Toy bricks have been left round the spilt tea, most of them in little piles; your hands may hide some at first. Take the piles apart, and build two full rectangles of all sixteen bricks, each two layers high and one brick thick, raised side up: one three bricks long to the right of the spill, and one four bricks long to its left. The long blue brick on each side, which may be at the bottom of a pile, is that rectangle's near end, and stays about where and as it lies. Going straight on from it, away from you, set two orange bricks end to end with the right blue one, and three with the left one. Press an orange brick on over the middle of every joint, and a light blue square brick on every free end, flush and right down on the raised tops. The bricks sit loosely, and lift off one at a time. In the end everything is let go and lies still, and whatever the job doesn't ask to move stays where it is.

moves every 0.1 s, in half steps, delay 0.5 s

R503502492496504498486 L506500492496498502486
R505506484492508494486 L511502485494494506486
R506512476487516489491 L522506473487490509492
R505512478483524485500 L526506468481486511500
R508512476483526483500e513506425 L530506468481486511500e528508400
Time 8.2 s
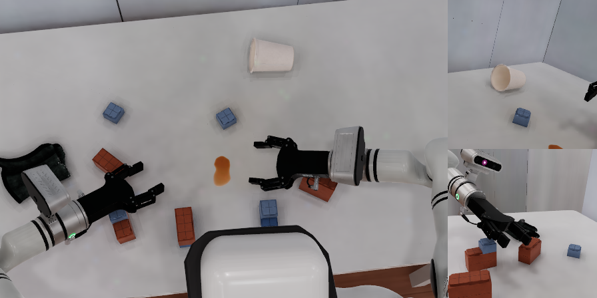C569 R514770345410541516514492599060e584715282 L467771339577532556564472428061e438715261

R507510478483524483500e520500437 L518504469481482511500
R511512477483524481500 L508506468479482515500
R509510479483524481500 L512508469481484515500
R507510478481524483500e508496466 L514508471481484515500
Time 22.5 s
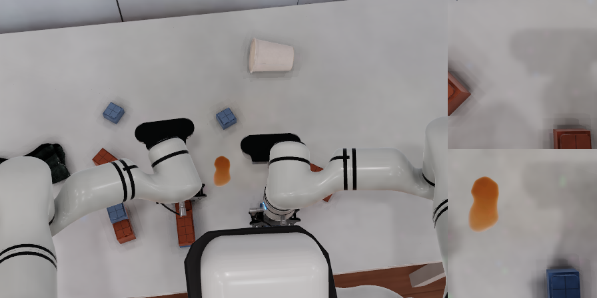C569 R524786319500600500600500508031e575691316 L481791334498599514599500513031e439688301

hold
hold
R500500500500500500516 L500500500500500500517
R500500500500500500517 L500500500500500500517
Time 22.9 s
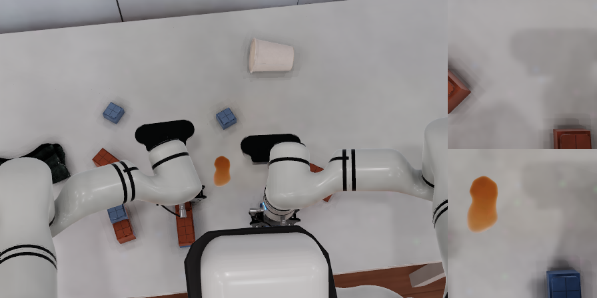C569 R523787319500600500600500508031e575692316 L481791333498599514599500513031e439689300

R500500500500500500513 L500500500500500500512
hold
R500486500 L500490500
R500470500 L500480500
R504446504502492500500 L500466500
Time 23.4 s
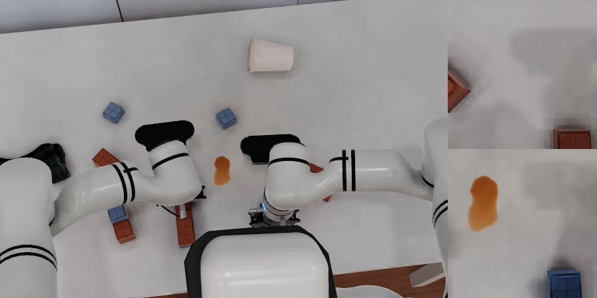C569 R523787319500600500600500508038e575692316 L481791333498599514599500513040e439689300

R510430507502486502500 L500456500
R523430513504484502500 L500460496504500500500
R537436518504482500500 L499468492
R539442516502482500500 L499474488
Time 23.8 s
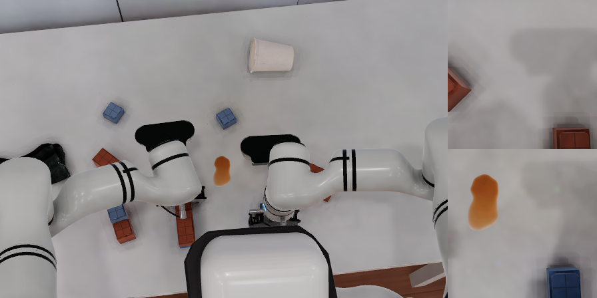C569 R523785319500600499600500508046e576691317 L481790333498599514599500513047e438688301

R547458521504482502500 L499480484504500502500
R561470524504480502500 L503484480
R549484517502488500500 L501490484
R543492517502486500500 L497494484504500500500
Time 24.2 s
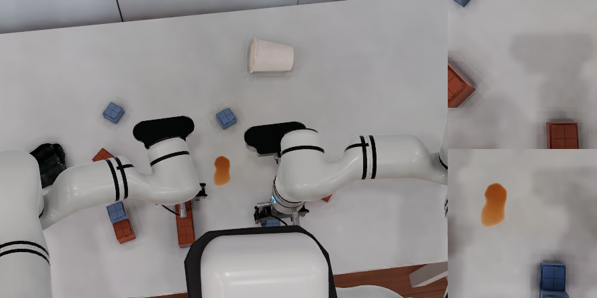C569 R528771320499600501598501520046e582683319 L482782331499599515599500513047e436685302

R549494515502476502500 L499496478
R557496520504476502500 L500500474504500500500
R549496517504478502500 L501500480
R541496515504478502500 L501502480504502502500
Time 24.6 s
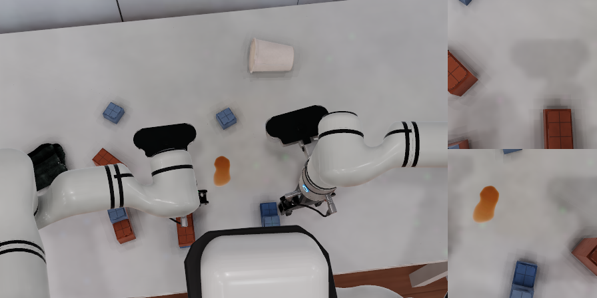C569 R538764324498600503594501533046e593676318 L482779328498599516599500512047e434684302

R535498514504476502500 L503502482
R529498512502476502500 L503502482504500500500
R527498510502476502500 L503500486
R523498509504476504500 L501502486504500500500
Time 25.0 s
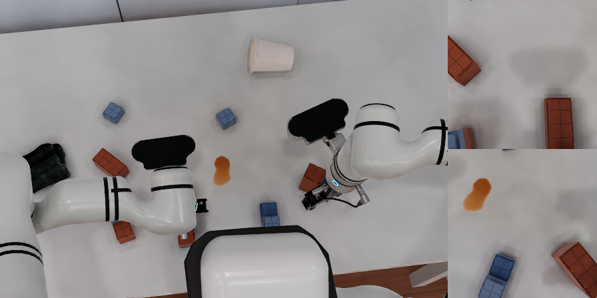C569 R546763327496600504587502549046e601673315 L482778324498598519599499513047e433685301

R522498507504476504500 L501502490
R518498507504478502500 L503502488504502502500
R516498507504478502500 L503500492
R514498505502476502500 L503500488504500500500
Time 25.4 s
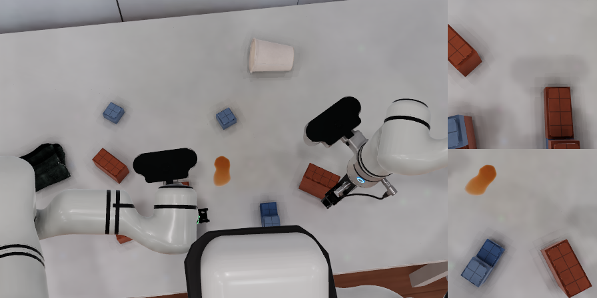C569 R554763329493600505574502567046e609669310 L483778320497597522599500513047e434687300

R514498505502476502500 L501500492
R512498507504480502500 L503502490
R512498507504484502500 L503500492502500500500
R512498507502492500500 L501500490e501516488
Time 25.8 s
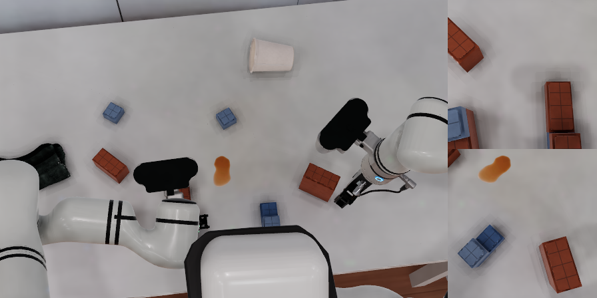C569 R557763330490599506562501578046e613666307 L483779318497597525599500513047e434688299

R512498507 L501500490e499516488
R512498507 L503502490
R512498507 L503500490
R508498504 L500500494
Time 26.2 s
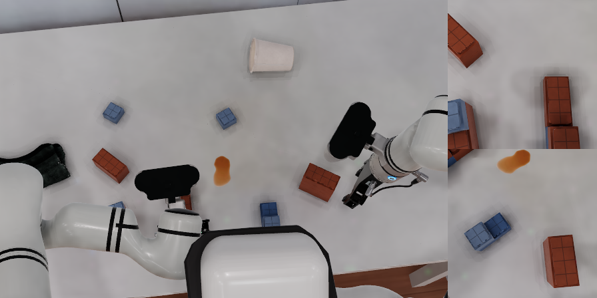C569 R560763331488599506546500589046e616664304 L483779316497596527599500513047e435690298

R504498502
hold
hold
hold
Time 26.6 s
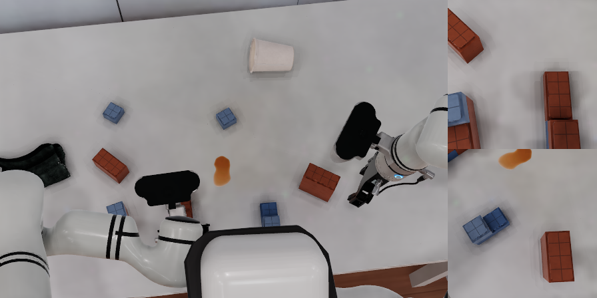C569 R562763332488599506545500589046e617663303 L483779314497596527599500513047e435692297

hold
hold
hold
R494504504 L500502502
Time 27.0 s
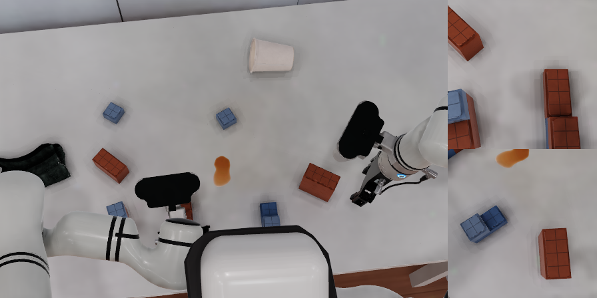C569 R562763332488599506546500589046e617663303 L483779314497596527599500513047e435692297

R488510507 L500504504
R485512509 L502506504
R492510505 L500506502
R492510503 L500504500
R488512505500498500500 L500504502
R486512507 L500504504e499512490
R488512507 L500504502e497514488
R488514507 L500506502
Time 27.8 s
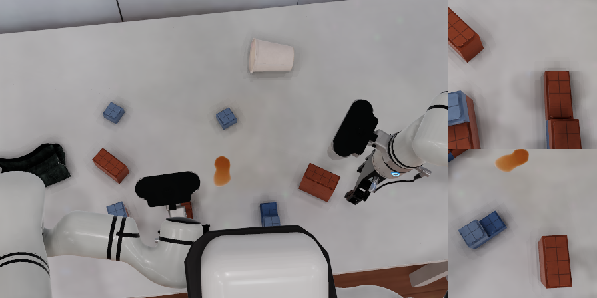C569 R560764333488599507546500589046e616665304 L483780314496596527599500513047e435692297

R486514507 L500506504
R486514507 L502504504
R492508505
R492510505 L502504502
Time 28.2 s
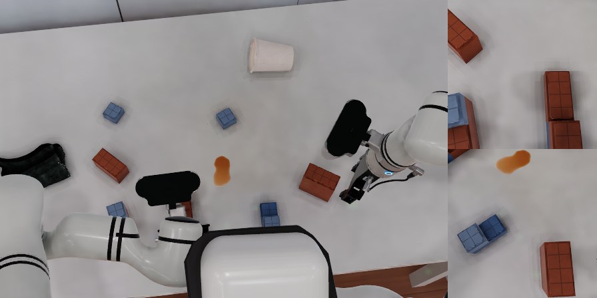C569 R558766334487599506545500589046e614667306 L483780315496596527599500513047e434693296

R490512505 L500506504
R490510503 L500504502
R492510505500498500500 L500504502
R490512507 L500506502
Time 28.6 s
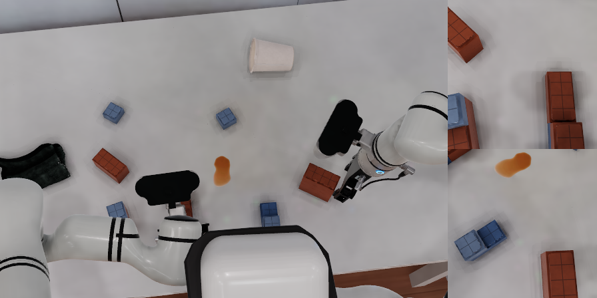C569 R556769336487599506545500589046e612670308 L483781315496596527599500513047e434694295

R490512505 L500506502
R490512503 L500506502e499510490
R492510503 L500506504e499512490
R492508503 L502506502
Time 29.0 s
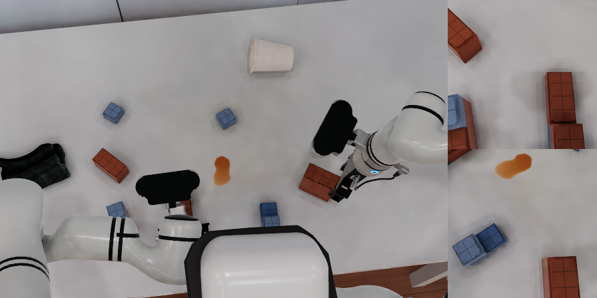C569 R554771336487599506545500589046e610671308 L483782316496596527599500513047e434694295

R494508506 L502506504
R494510504 L502506504
R494510504 L500506504
R492510503 L500506502
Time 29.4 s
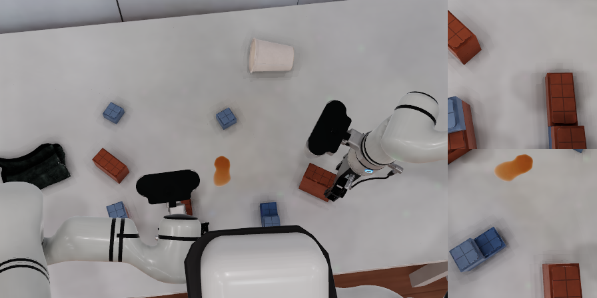C569 R552773337487599506544500590046e608673309 L483784316496596527599500513047e434695294

R492508505 L500508502
R494508504 L500508502
R496506502 L502504500
hold
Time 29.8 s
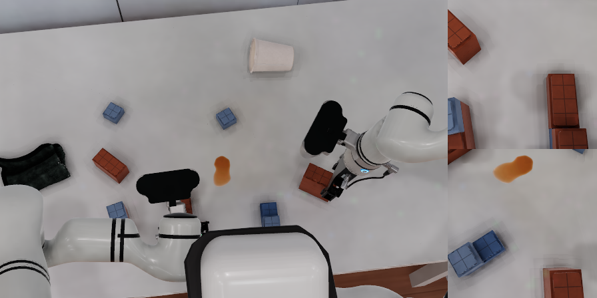C569 R551775338487599506545500589046e607675310 L483785317496596527599500513047e434696293

hold
hold
hold
hold
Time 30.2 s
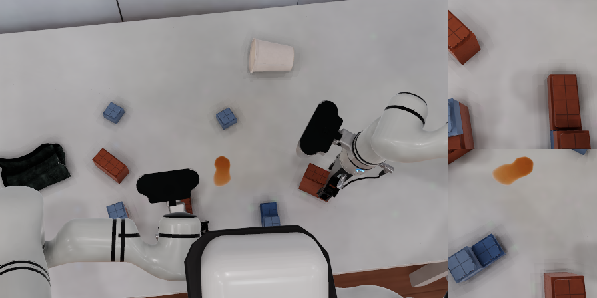C569 R550776338487599506545500590046e606676311 L483786318496596527599500513047e434696293

hold
R500500502500500500472 L500500500500502500472
R500500502500500500472 L500500502500502500472
R500500500500500500482 L500500502500500500483
R500500498500500500488 L498500500500500500488
R500500498500500500488 L500500500500500500488
R500500500500500500488 L500500500500500500488
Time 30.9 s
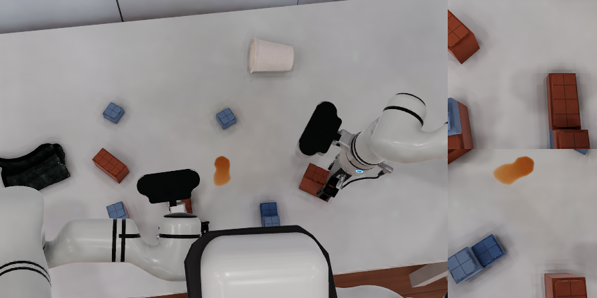C569 R550777339487599506544500590036e606676311 L483786317497596527599500513036e434696293

R502486500 L500486500
R502470500 L500472500
R478462503500510500490 L496470530
R456462501500520500490 L490478556
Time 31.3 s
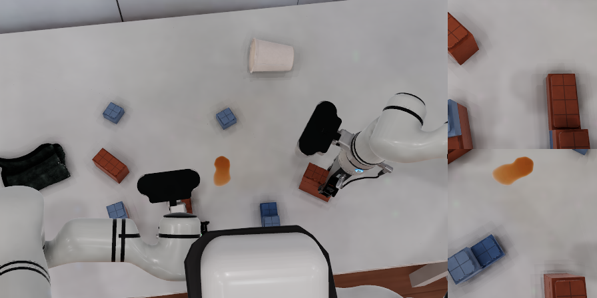C569 R550777339487599506544500590031e606676311 L483786318497596527599500513031e434696293

R436482500500524500490 L487488573
R432504500500530500490 L489498571
R452508497502518500490 L493500548
R456512497502520500490 L495500542
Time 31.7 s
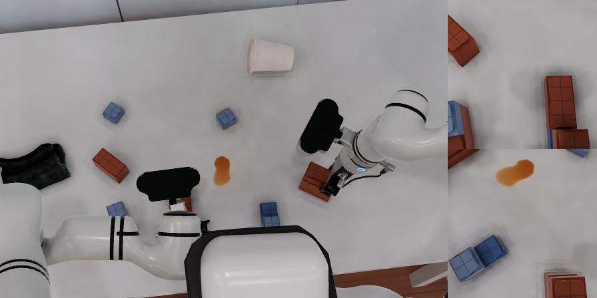C569 R549772338488599506548500587031e604675312 L483782319497596527599500512031e434694295

R450520499500534498490 L495502550
R442524496500536500490 L492502556
R452526499500534500490 L495504546
R466528500500534500490 L498504538
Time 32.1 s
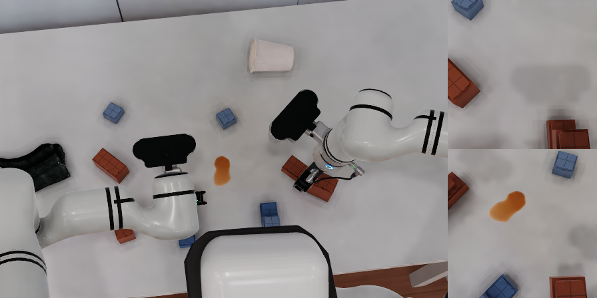C569 R538770338489599508563501578031e597677316 L481781331496596527599500513031e434690298

R472526498500536500490 L500504534
R482526497500538498490 L500504528
R486526499500536498490 L502506524
R492524499500536500490 L503508520
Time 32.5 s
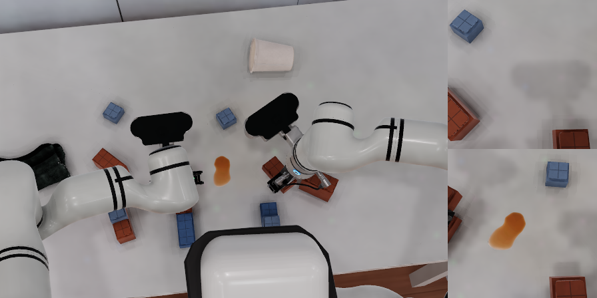C569 R528775338491599511580500560031e587682318 L479781341496596527599500513031e435688300

R494520500500538500490 L503508518
R498518498500528500490 L503510510
R498516498500520500490 L504510506
R502516498500510500490 L504512500
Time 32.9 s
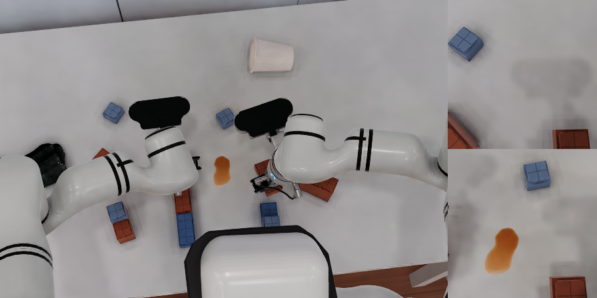C569 R523780338495599513594500535031e579688318 L478782348496596527599500513031e437687301

R500514498 L502512498
R500512498 L502512496
R500512498 L498512496
R502512498 L500514496
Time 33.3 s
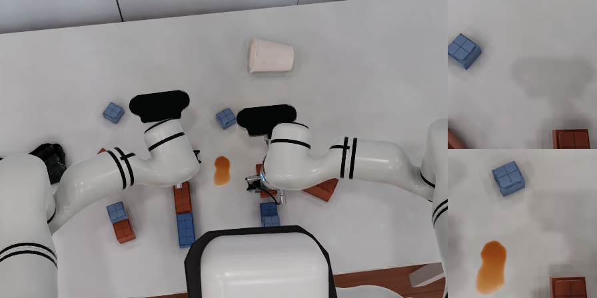C569 R522785338498599514599500510031e575692316 L478785351496596527599500513031e439688301

R502512496 L500514498
R500512496 L500512496
R500512496 L500512496
R502508498 L500508498
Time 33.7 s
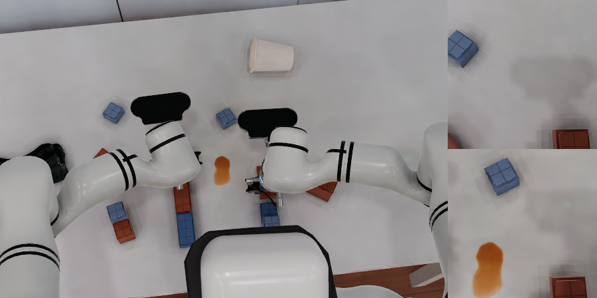C569 R522787338498599514600500510031e574694315 L479786351497596527599500513031e440688301

L500504498
hold
hold
hold
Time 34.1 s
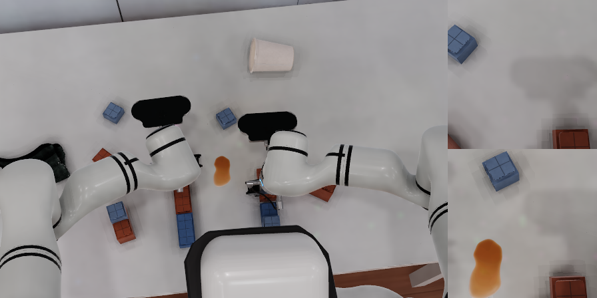C569 R522789337498599514600500510031e574695314 L478789350497596527599500513031e441690300

hold
R500502498 L502502498
R498504498 L502504496
R498504496 L502504494
R498504496 L502504494
R500504494 L500504496
R498504494 L500506496
L500504496
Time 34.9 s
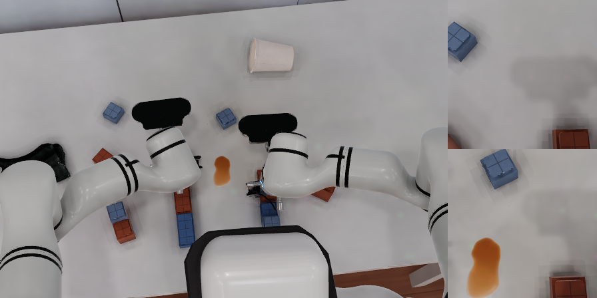C569 R522790337498599514600500510031e574695314 L479790350497596527599500513031e441690300

hold
hold
hold
hold
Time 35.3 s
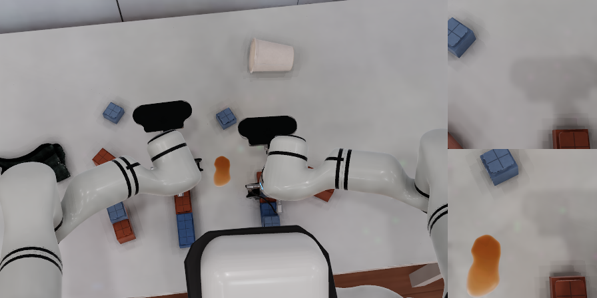C569 R522791336499599514600500510031e574696313 L479791349497596527599500512031e441691299

R500500498500500500516 L498500500500498500516
R500500500500500500516 L498500500500500500516
R500500500500500500513 L500500500500500500513
hold
hold
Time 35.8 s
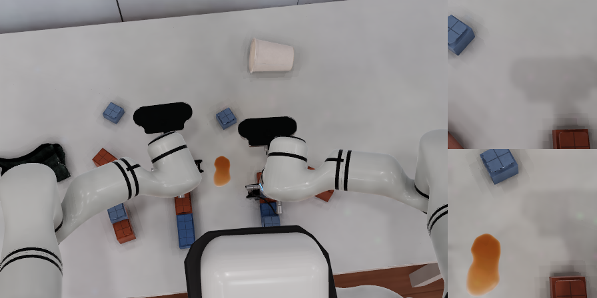C569 R522791336498599514600500510031e574696313 L479791349497596527599500512031e441691299

hold
hold
R500486500 L500486502
R500474500 L500472500
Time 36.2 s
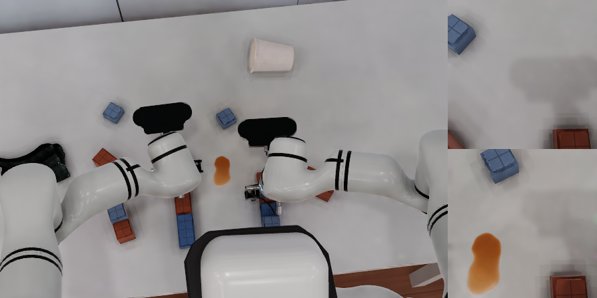C569 R522791336498599514600500510046e574696313 L479791349497596527599500513047e441691299

R502452504500494500500 L494452494498498500500
R506436504500488498500 L485440487
R520430507500480498500 L466442470496496500500
R534430506498474500500 L449450453494494498500
R554456507498476498500 L443468446492492499500
R562482508500476498500 L445482450492492499500
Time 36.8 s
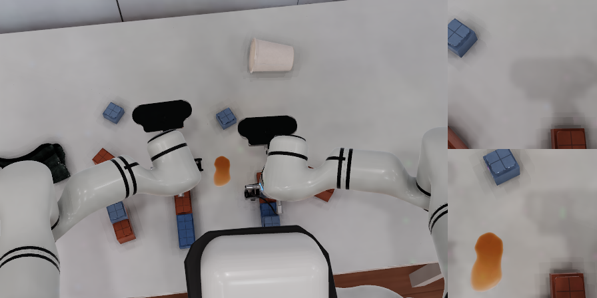C569 R522786335498599513599500511046e575693315 L479786347497596526599500513047e437689300

R562496502498476498500 L455490453492494497500
R556496502498476498500 L457492457492492499500
R546498503498476500500 L464494464492492499500
R542498503498474500500 L470494470492494497500
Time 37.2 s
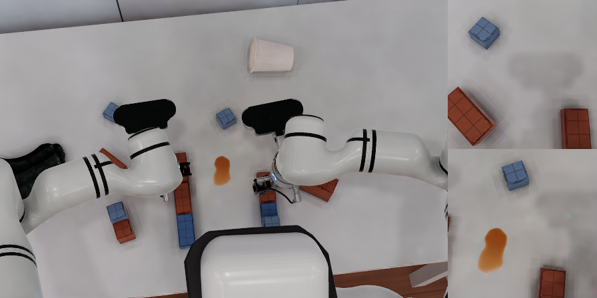C569 R528773336497599512596500529046e583686318 L471776339497597523599499517047e428684298

R538498502498476498500 L474496472492494497500
R532498500498476498500 L478496475492494499500
R526498500498474500500 L481496477492494497500
R526500502498474500500 L483498481494494498500
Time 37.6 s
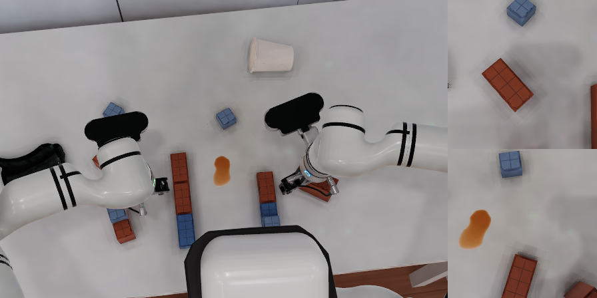C569 R538773336495599510588499547046e593681316 L463774330497598517598499521047e419682294

R522500501498476498500 L483500483494494498500
R522500501498476498500 L487498485492494497500
R518500501498474500500 L489498487492494497500
R518500503500476500500 L491500489492494499500
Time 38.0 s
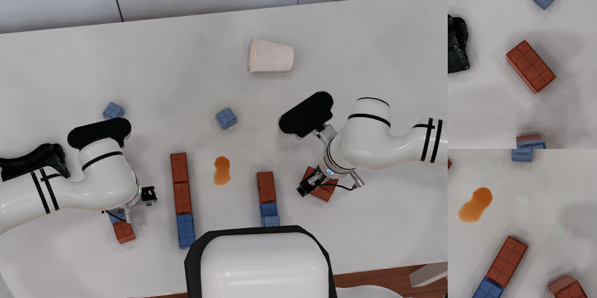C569 R544772337494600508578499562046e599678315 L459773326498599512597499525047e416681292

R514502501500476498500 L491502489492494499500
R512504499498476498500 L493500492492494497500
R512504501498480500500 L495500492494494498500
R512502503500486500500 L493500492496496500500
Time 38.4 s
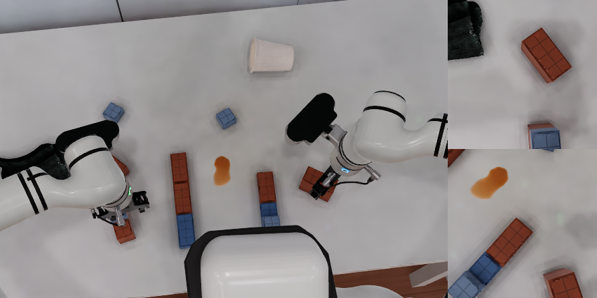C569 R548772337494600506564500577046e602676314 L456773322499600507596499529047e413680290

R512506503500494498500 L493502490
R510508501 L491504491
R506510500 L494506494
R504510500 L494508496
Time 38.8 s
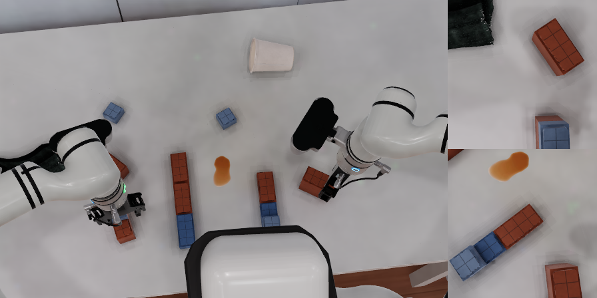C569 R551773337493600503547500588046e603674313 L455773320500600501594500533047e412680290

R502506500 L498506496
hold
hold
hold
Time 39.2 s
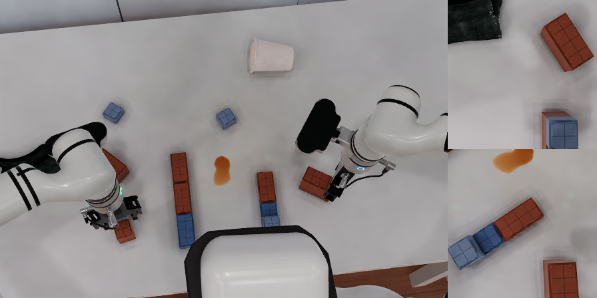C569 R553774337494600503544500590046e604674313 L453774319500600500594500535047e412680289

R498506502 L500504504
R496512502 L497510510
R496508502 L497508508
R496508502 L497508508
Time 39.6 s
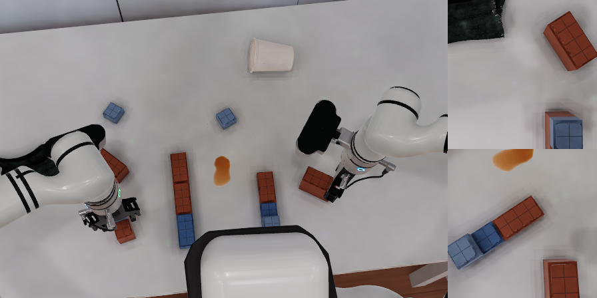C569 R553775337494600503544500590046e604674313 L453775318500600500594500534047e411681288

R494510504 L497510512
R494510502 L497510510
R494508504 L499510508
R496508504 L497508508
R496508504 L497508508
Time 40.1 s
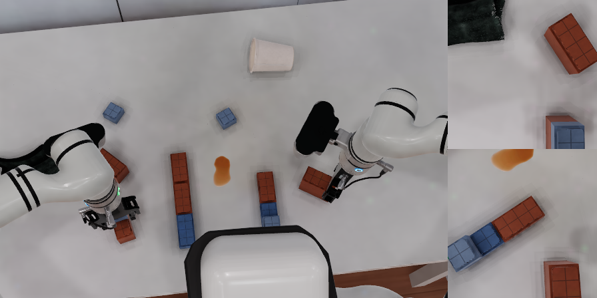C569 R552776337494600503545500590046e603675313 L452776320500600500594500534047e412681288

R496508504 L499508508
R496508504 L500508506
R494508502 L500508506
R496508502 L497508508
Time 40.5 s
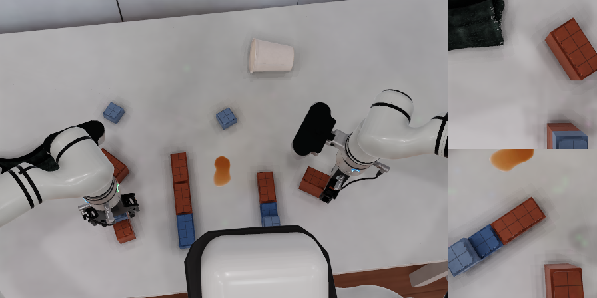C569 R551779338494600503545500589046e602677313 L451779322500600500594500534047e413682289

R496508504 L499508508
R496508504 L500508506
R496504502 L500506504
hold
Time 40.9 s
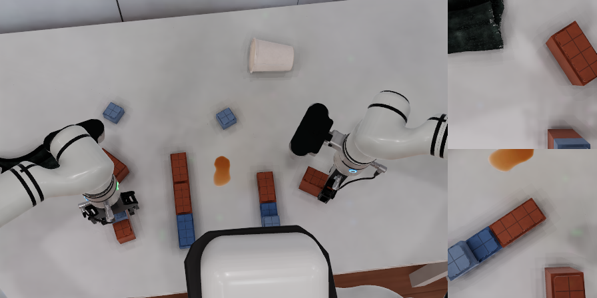C569 R551780338494600503545500590046e601678313 L451780323500600500594500534047e413683289

hold
hold
hold
hold
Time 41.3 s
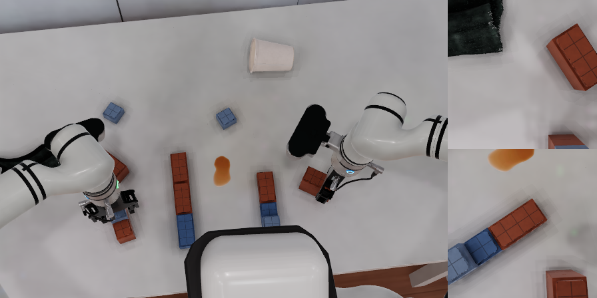C569 R550782338494600503545500590046e600679314 L451782324500600500594500534047e414683289

R500500500500498500472 L500498500500500500471
R500500500500498500472 L500498500500500500471
R500500500500500500481 L500498500500500500482
R500500500500500500487 L500500500500500500488
R500486500500500500487 L500488500500500500488
R500474500500500500488 L500476500500500500488
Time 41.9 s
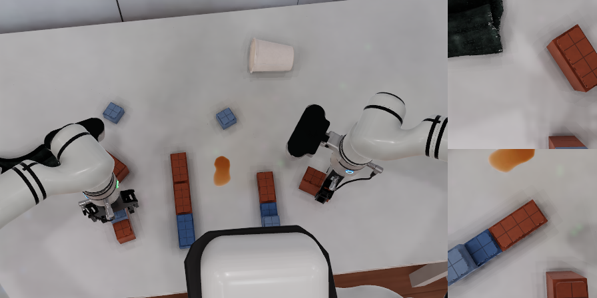C569 R550782338494600503544500590042e600679314 L451782324500600500594500534042e414683289

R490474497500506500490 L520474495
R478478495500512500490 L539478488500502500490
R469488490500522502490 L559490484500508498490
R463498490500532502490 L565500480500510500490
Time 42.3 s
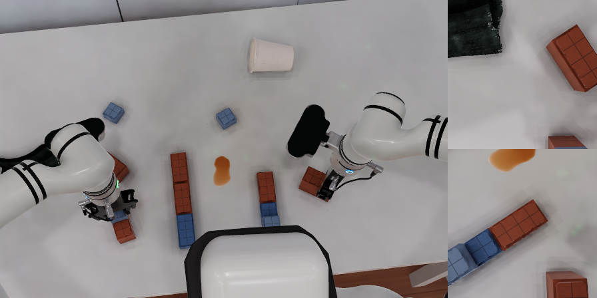C569 R550781338494600503544500590031e600679314 L451781324500600500594500534031e414683290

R463504488500532500490 L562506478500510500490
R461502487500532500490 L557508484500510498490
R461504487500532500490 L549508485500510500490
R461504489500532500490 L545506487500508500490
